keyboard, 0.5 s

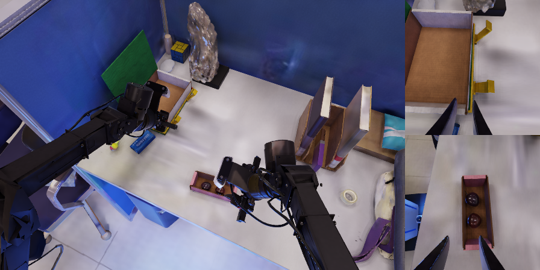R 72 661 228, -56 80 20, 34 0 94, 37. L -129 659 466, 28 72 63, 91 0 -41, 21. Camera 747, 0 86 51, 100 0 0

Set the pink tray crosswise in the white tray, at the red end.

R> r1 q1
